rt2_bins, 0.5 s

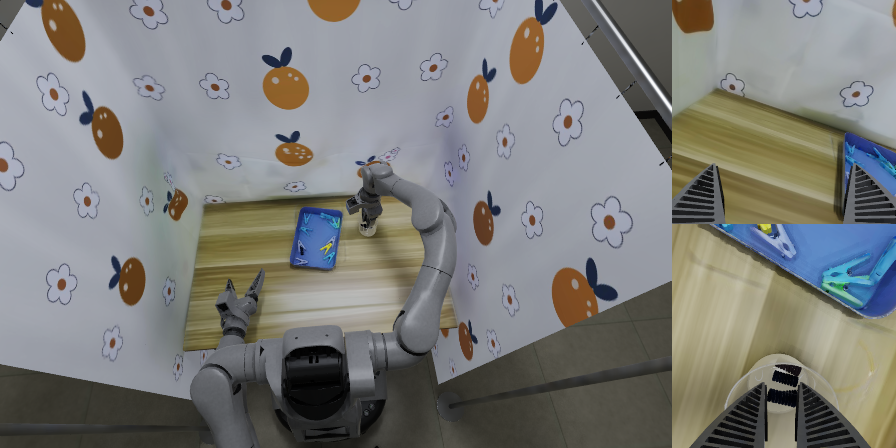R 585 -211 51, 0 1 -100, 95 31 0, 28. L 345 253 153, 92 -3 -40, 11 -95 31, 119. Camera -146 -44 1385, 48 -3 -88, -8 -100 -1

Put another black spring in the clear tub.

0 129 129 128 128 129 127 164 128 128 128 128 128 128 2
